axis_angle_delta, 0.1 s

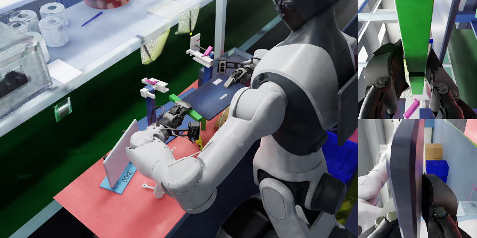R 283 -20 286, 5 100 -1, 0 -1 -100, 9. L 298 205 313, 13 -99 0, 0 0 -100, 18. Camera -311 890 1140, 49 -52 -69, -73 -69 0

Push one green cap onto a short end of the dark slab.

right position: -0.1 0.1 0.3; rotation: 0.85 -0.36 0.39 0.5; gripper: 0.0
left gripper: 0.4
